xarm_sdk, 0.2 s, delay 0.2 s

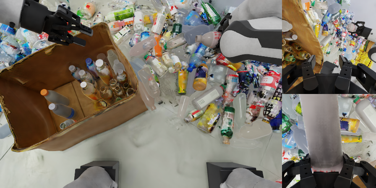R 573 -195 366, 25 5 -97, -96 16 -24, 53. L 483 290 513, -1 -78 -62, 7 -62 78, 52. Camera 172 104 938, 29 2 -96, 1 -100 -1
right.set_servo_cartesian([572.9, -194.6, 366.2, -166.2, 5.0, -98.1])
right.set_gripper_position(531)
left.set_servo_cartesian([482.8, 290.4, 512.7, 128.7, 3.6, 1.9])
left.set_gripper_position(517)

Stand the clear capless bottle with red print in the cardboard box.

right.set_servo_cartesian([559.3, -67.1, 416.4, -173.9, 16.3, -94.5])
right.set_gripper_position(139)
left.set_servo_cartesian([551.1, 250.3, 540.8, 120.1, 0.4, -1.5])
left.set_gripper_position(518)
